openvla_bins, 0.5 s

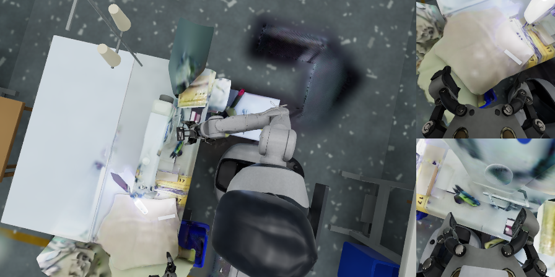R -135 -27 1103, -72 11 68, -9 -99 7, 121. L -246 627 991, -65 -43 63, 58 -82 4, 121. Camera 1221, 0 -6 -100

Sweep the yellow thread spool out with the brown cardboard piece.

137 181 123 130 121 133 255 128 128 128 128 128 128 255
